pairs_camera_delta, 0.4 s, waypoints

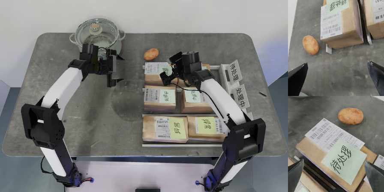R 117 -119 869, -41 -21 89, 81 -52 26, 86. L -102 -126 870, 69 -4 72, -1 100 6, 86. Camera 902, 0 -44 -90

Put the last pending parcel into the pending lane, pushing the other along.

done
